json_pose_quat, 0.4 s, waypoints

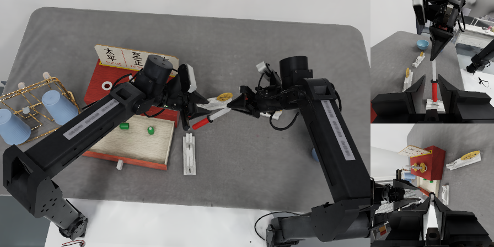R 327 -135 226, 13 75 -65, 1 -66 -75, 9. L 319 -62 228, 9 -86 -50, -97 -19 15, 28. Camera -1 -8 876, 38 0 -92, 5 -100 2
{"right": {"position": [0.327, -0.135, 0.226], "rotation": [0.413, -0.908, 0.024, -0.062], "gripper": 0.009}, "left": {"position": [0.319, -0.062, 0.228], "rotation": [0.365, 0.693, -0.520, 0.340], "gripper": 0.028}}

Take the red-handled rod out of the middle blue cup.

{"right": {"position": [0.329, -0.131, 0.224], "rotation": [0.417, -0.907, 0.022, -0.054], "gripper": 0.000}, "left": {"rotation": [0.365, 0.693, -0.520, 0.339], "gripper": 0.030}}
